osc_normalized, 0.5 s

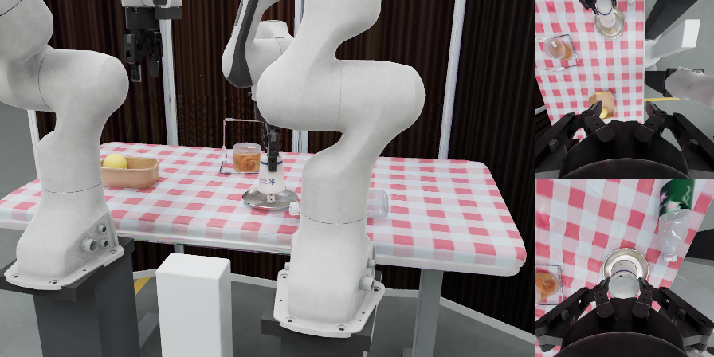R 387 -37 104, 0 -1 -100, -94 -35 1, 57. L 321 249 310, -4 0 -100, -100 -1 4, 85. Camera -840 -367 518, 91 25 -34, 27 -96 0

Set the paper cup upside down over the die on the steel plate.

[-0.016, 0.002, -0.097, 0.004, 0.004, -0.008, -0.34, 0.000, 0.000, 0.000, 0.000, 0.000, 0.000, -1.00]
